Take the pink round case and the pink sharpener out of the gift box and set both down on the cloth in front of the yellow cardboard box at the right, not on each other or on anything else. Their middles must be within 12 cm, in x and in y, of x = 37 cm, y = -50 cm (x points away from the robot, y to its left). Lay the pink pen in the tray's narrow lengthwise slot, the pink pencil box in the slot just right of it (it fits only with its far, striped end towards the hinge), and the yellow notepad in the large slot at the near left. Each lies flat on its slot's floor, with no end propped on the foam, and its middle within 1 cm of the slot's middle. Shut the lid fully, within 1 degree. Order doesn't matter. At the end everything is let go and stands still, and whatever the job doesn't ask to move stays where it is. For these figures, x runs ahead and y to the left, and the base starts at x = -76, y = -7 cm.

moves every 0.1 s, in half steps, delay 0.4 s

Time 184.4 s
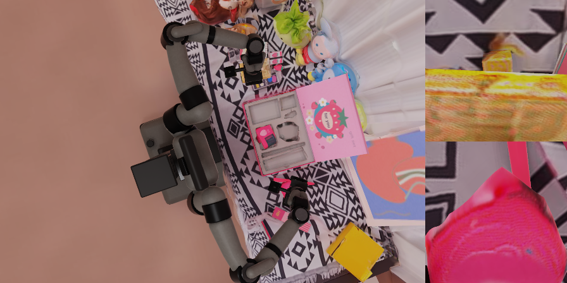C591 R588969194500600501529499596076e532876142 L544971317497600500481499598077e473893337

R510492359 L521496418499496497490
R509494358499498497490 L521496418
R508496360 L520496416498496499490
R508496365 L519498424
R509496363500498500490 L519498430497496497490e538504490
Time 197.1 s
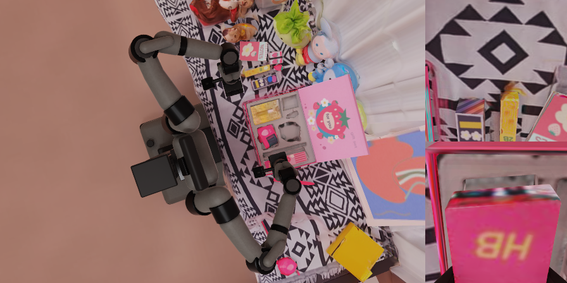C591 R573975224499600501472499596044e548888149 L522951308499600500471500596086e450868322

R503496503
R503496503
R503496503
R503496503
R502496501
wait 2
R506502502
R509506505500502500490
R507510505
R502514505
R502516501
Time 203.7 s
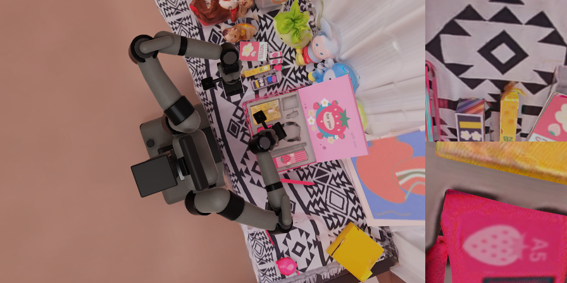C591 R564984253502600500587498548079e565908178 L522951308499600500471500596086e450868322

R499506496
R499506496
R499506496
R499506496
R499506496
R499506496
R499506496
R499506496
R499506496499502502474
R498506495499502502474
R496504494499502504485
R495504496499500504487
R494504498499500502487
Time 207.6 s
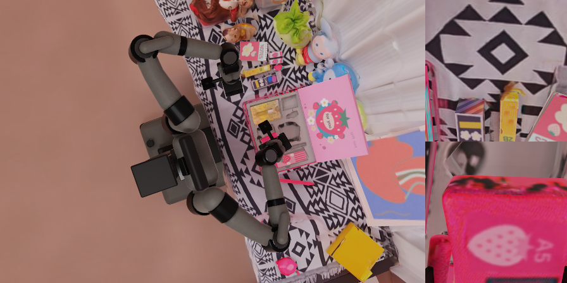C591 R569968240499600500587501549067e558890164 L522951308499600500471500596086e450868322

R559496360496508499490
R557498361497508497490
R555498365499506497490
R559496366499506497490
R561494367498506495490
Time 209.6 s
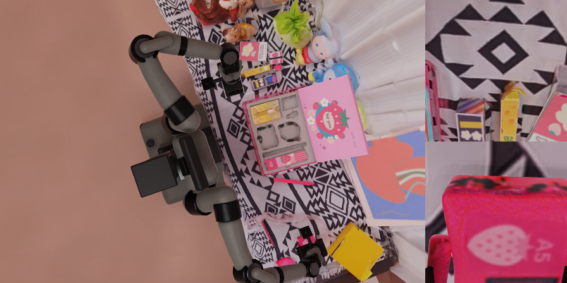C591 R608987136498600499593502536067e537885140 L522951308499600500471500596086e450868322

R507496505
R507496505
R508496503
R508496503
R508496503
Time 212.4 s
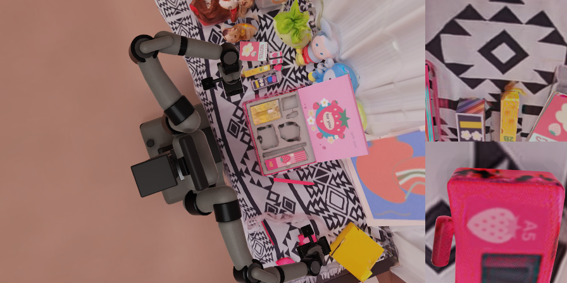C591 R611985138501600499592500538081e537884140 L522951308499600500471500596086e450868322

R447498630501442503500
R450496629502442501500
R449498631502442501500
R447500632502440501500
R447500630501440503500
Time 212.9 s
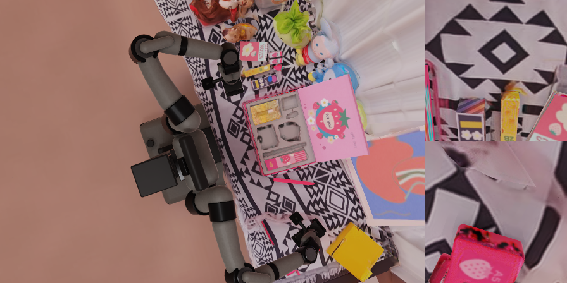C591 R602974159501600499574500567081e530877139 L522951308499600500471500596086e450868322

R447500625499442502500
R455510603499452502500
R459520585501460503500
R475532540499478504500e528532504
R482542515499492504500e520532499
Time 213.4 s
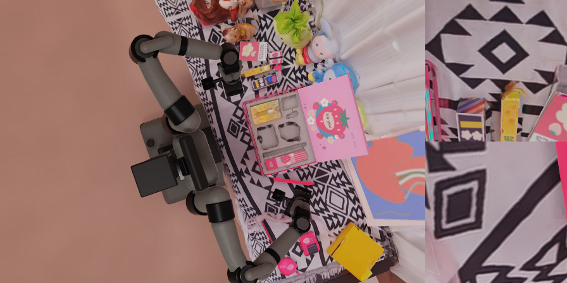C591 R591974190502600500534499594081e532878141 L522951308499600500471500596086e450868322

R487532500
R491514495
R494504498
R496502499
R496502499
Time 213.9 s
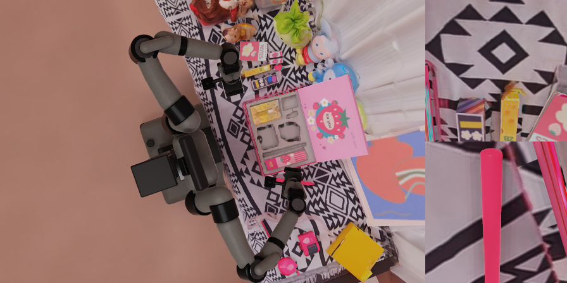C591 R586978206502600501511498599081e540884143 L522951308499600500471500596086e450868322

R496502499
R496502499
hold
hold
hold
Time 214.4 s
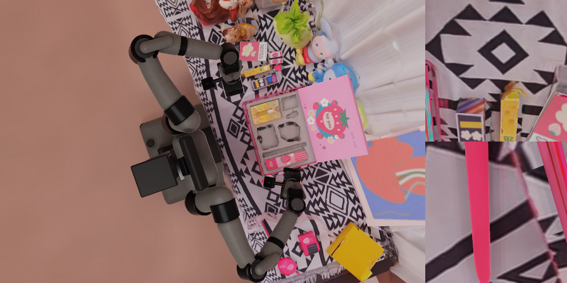C591 R585980205501600501512499599081e540884143 L522951308499600500471500596086e450868322

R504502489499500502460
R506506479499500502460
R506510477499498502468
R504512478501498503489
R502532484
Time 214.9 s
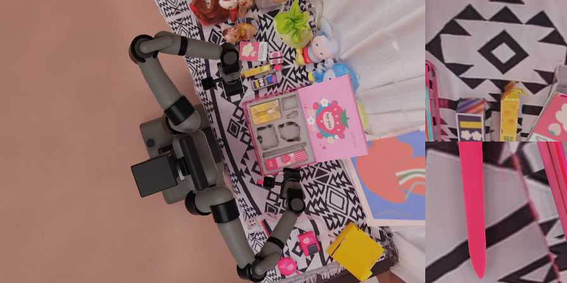C591 R585980205501600501512499599075e540884143 L522951308499600500471500596086e450868322

R501546492
R498554499
R497554508
R495544507
R494534504
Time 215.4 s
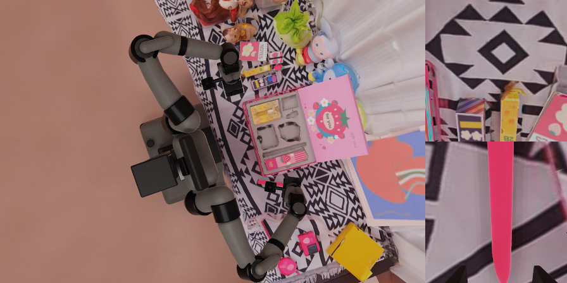C591 R586984200500600500513500599035e540885143 L522951308499600500471500596086e450868322

R497516503
R499504502
hold
hold
R499498502500498500465
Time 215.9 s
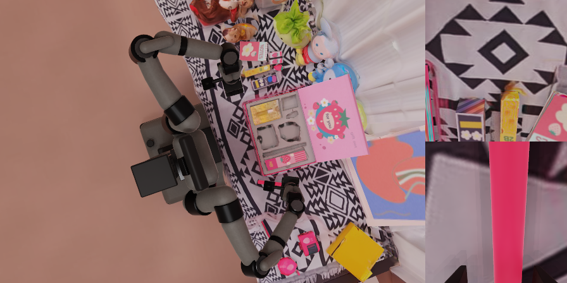C591 R586996199500600500512500599035e544892144 L522951308499600500471500596086e450868322

R499500502500498500465
R499500502500500500479
R499498502500500500488
R499498504500500500488
R499498502500500500488
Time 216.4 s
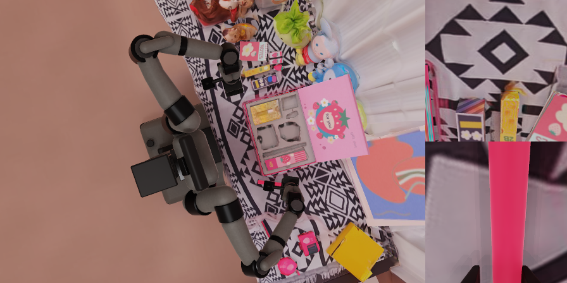C591 R586997199500600500512500599017e544892144 L522951308499600500471500596086e450868322

R499482502
R499466502
R500438500
R502418494
R503408492
R508406496
R510420527499490497490
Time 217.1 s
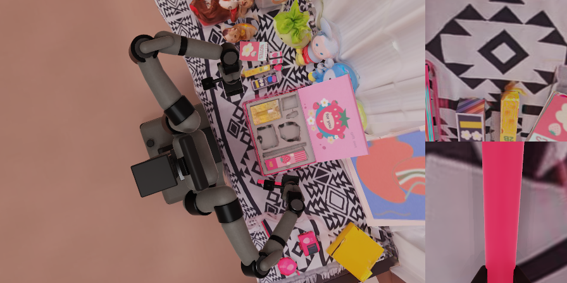C591 R586994201500600501512499599013e543891144 L522951308499600500471500596086e450868322

R510434555499482497490
R507464592502474501490
R506486615502468501490
R508500620502466501490
R506502615501468503490
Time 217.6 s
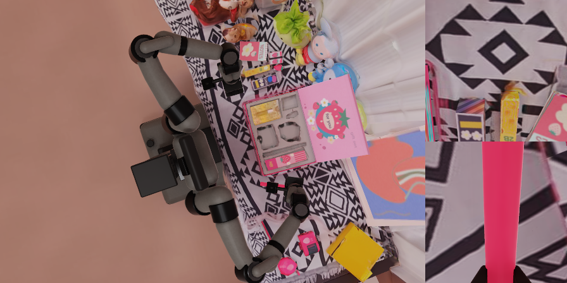C591 R587977200500600499511501599013e538882142 L522951308499600500471500596086e450868322

R507504605500470500490
R506504596500470500490
R502512571500478500490
R507520547500488500490e525542532
R501526520e512534515
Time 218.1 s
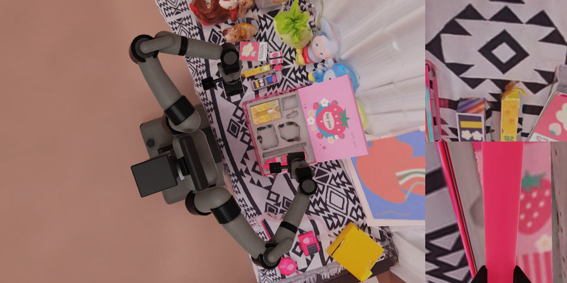C591 R589973225500600500488500599013e552891152 L522951308499600500471500596086e450868322

R504532501
R499518496
R501506496
hold
R499496502
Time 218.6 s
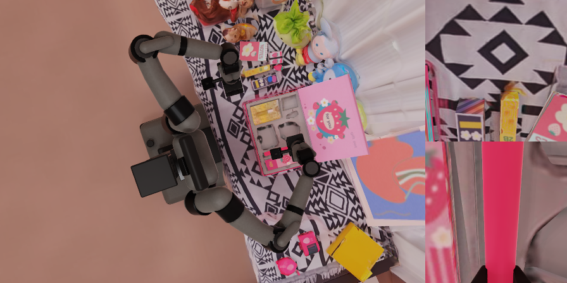C591 R590978242499600501473499596013e561901164 L522951308499600500471500596086e450868322

R500496500
R500496500
R498496499
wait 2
R499504497
R499510497501498498490
R498514499
R494518500
R494512498
R496504499
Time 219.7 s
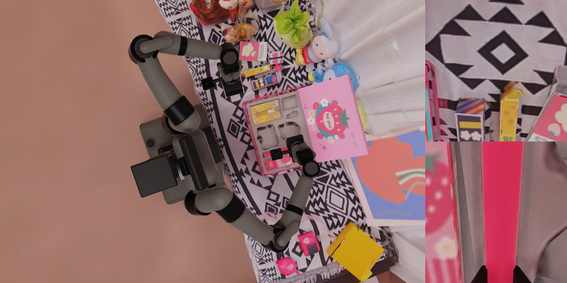C591 R591981241500600500473500596013e561903164 L522951308499600500471500596086e450868322

hold
hold
R498500499498502499514
R500500500500502500510
R500500500500502500508
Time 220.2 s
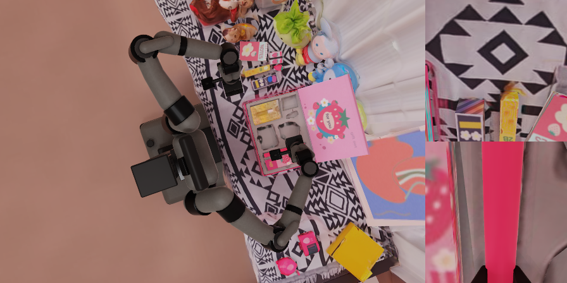C591 R590983241500600500472500596013e561904163 L522951308499600500471500596086e450868322

hold
hold
hold
R500478500
R500460500
R506434496500502500500
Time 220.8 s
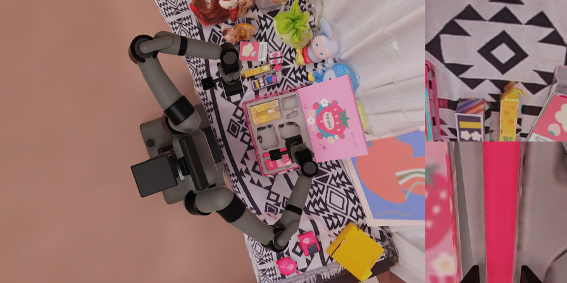C591 R590983241500600500472500596022e561904163 L522951308499600500471500596086e450868322

R514420484501504503500
R525426471510524519500
R529446460517542536500
R538466441518554545500
R535470438518552545500
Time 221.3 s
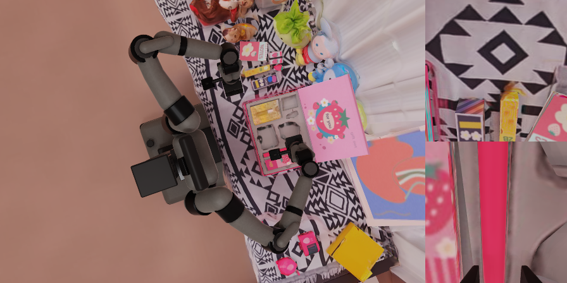C591 R589976241498600501473499596022e561900162 L522951308499600500471500596086e450868322

R532470441520550545500
R533468444520550545500
R535470445520552545500
R534470446520552544500
R539472452520552544500
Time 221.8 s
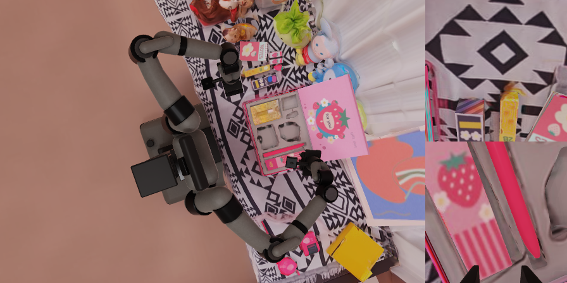C591 R595965233473594519509483598022e557895157 L522951308499600500471500596086e450868322

R542476455520552545500
R542478466520552545500
R542478471520552545500
R555476477520552545500
R568474482520552545500
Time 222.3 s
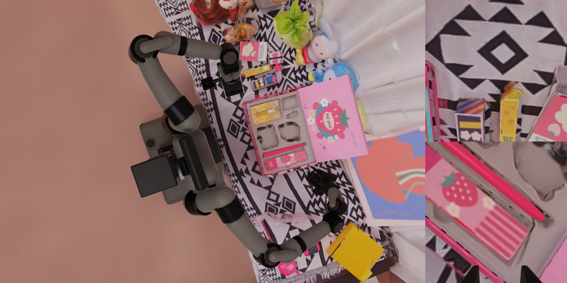C591 R604957220454570555563481576022e554897152 L522951308499600500471500596086e450868322

R580478497522552546500
R583482513522550544500
R588488534522550544500
R593490544522552544500
R592488546523550542500
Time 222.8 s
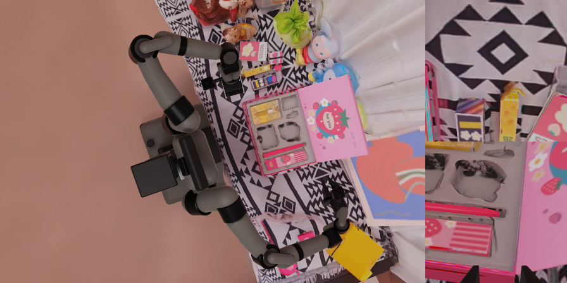C591 R618952213466540585593505536022e554900151 L522951308499600500471500596086e450868322

R586490544522546540500
R566492530516534527500
R544492520511522517500
R523492508506512508500
R511494500501506503500
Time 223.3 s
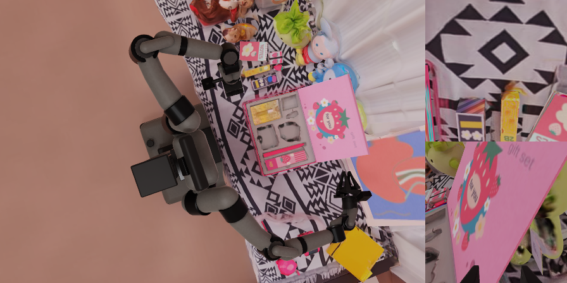C591 R640951220497516599592539497022e558906157 L522951308499600500471500596086e450868322

R505492498
R504494499
R504492501
R504494499
R503494499
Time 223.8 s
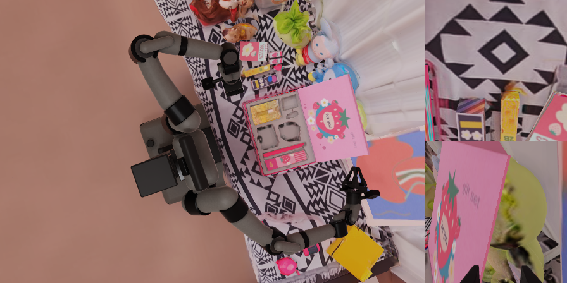C591 R647950224509510599586550487022e561909160 L522951308499600500471500596086e450868322

R503496499
R503496499
R502496501
R500496500
R500496500
R502496501
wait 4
R498498516500498500523
R499498533500498500523
R498498552502500501514
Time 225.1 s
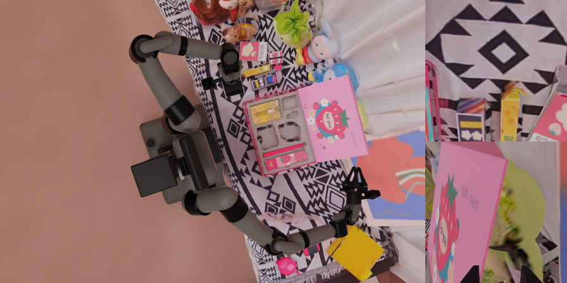C591 R648950224509510599586550487022e561909160 L522951308499600500471500596086e450868322

R494498564
R491498567
R492502565
R474488544501492492500
R455472524500488483500
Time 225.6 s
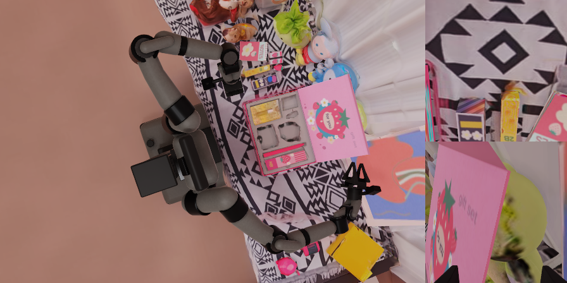C591 R648950230510510599586549486044e561909161 L522951308499600500471500596086e450868322

R443460499497486473500
R443458475496490471500
R436462472494488468500
R433468474493488466500
R431478473491488465500
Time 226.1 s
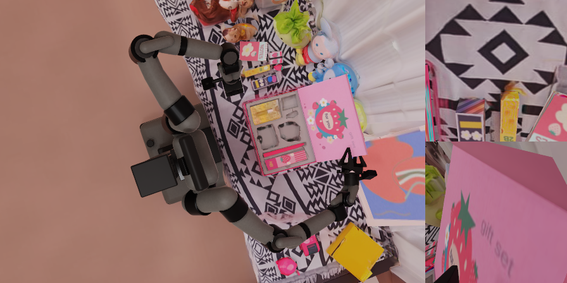C591 R641946242504508600590543493044e561908161 L522951308499600500471500596086e450868322

R429482474491486465500
R425490473491486467500
R424494475491488467500
R424502475493490466500e455470465
R424506475495490466500e458474468
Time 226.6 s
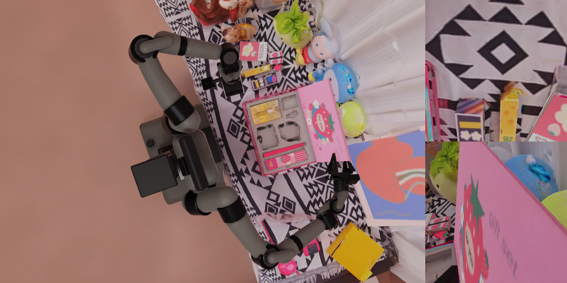C591 R625937237496512599599516502044e552899149 L522951308499600500471500596086e450868322

R425518473496492469500
R425526471494494468500
R424534475496494471500
R425534477498492471500
R429540479499492472500
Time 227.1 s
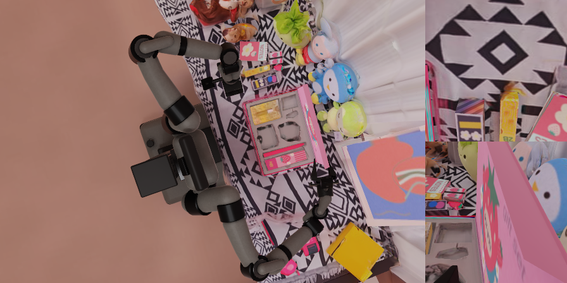C591 R607935232491520598598485512044e543891142 L522951308499600500471500596086e450868322

R431544479499492472500
R433550480501492475500
R434552483500492477500
R442558485499492478500
R443560486499492480500
